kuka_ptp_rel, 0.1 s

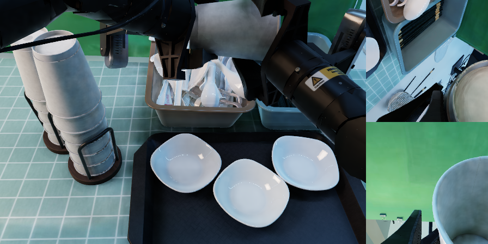R joints 39 83 -49 24 -34 67, 383 -53 310, 90 44 1, 2 -3 -100, 99. L joints -33 91 -87 -19 35 -97, 386 5 304, 58 -59 -56, 70 0 72, 67. Camera 13 39 526, 67 -1 -74, 0 -100 2

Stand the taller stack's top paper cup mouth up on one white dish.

R: PTP_REL {A1 -0.04, A2 -0.07, A3 0.18, A4 -0.11, A5 -0.13, A6 0.11}
R: GRIP(99.8)
L: GRIP(64.6)
